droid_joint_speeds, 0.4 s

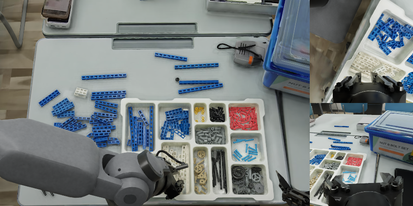R joints -124 68 69 137 31 -27 -25, 302 -317 138, 79 22 -56, 26 -97 -2, 88. L joints -26 -63 90 -123 71 -27 41, 301 -59 39, 20 -36 -91, 88 48 0, 21. Camera 111 2 997, 38 0 -93, 0 -100 0

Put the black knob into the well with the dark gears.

[0.00, 0.00, 0.00, 0.00, 0.00, 0.00, 0.00, 0.00, -0.33, -0.01, 0.01, 0.42, 0.36, -0.38, -0.96, 0.77]
